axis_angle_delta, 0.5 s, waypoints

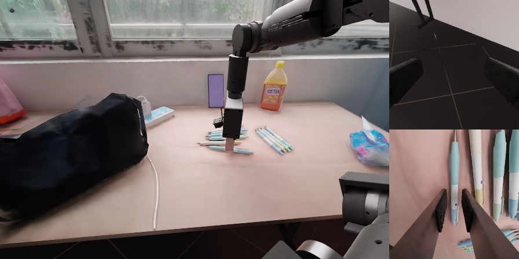R 452 -400 26, -1 -1 -100, 68 -73 0, 20. L 566 403 -370, 74 1 -67, 1 -100 0, 86. Base. Head -35 32. Camera 129 -43 370, 70 -49 -52, -57 -82 0

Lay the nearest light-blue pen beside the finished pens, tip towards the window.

right position: 0.1 -0.1 -1.4; rotation: -0.41 -0.04 -0.91 0.3; gripper: 2.0
left position: 0.0 0.0 0.0
base: 0.0 0.0 0.0
head: 0.1 0.0
